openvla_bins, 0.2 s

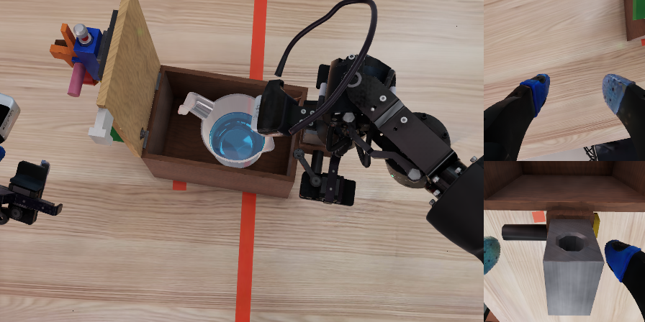R 108 -15 732, 0 23 97, 17 -96 23, 94. L -251 2 657, 13 -25 96, 95 32 -4, 48. Camera 819, 0 -24 -97

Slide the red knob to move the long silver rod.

141 129 123 129 125 136 255 128 128 128 128 128 128 132
